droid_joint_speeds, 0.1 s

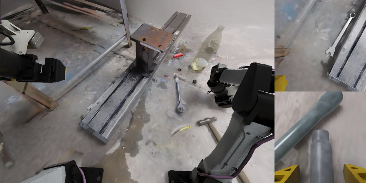R joints -21 130 84 -36 46 77, 361 -493 17, -16 -71 -68, -98 20 1, 49. L joints 13 76 97 -83 6 11, 273 276 322, 48 1 -88, 1 -100 -1, 94. Camera 57 -12 577, 53 3 -84, 3 -100 -1

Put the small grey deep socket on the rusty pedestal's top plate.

[-0.01, 0.01, 0.00, 0.01, 0.00, -0.01, 0.47, 0.00, 0.00, 0.00, 0.00, 0.00, 0.00, 0.00]
